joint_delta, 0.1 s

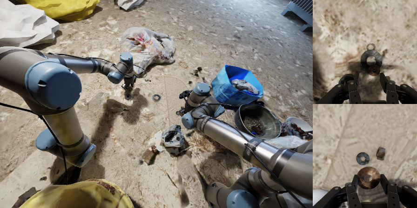R joints -41 -106 -113 -52 91 4, 438 -171 56, 0 0 -100, 70 -71 0, 55. L joints -96 -109 -112 -49 91 -76, 519 297 39, 2 4 -100, 94 -34 0, 51. Camera 1 0 850, 49 6 -87, 29 -95 10

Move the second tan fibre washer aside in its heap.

R500500500500500500490 L503484515502501399501
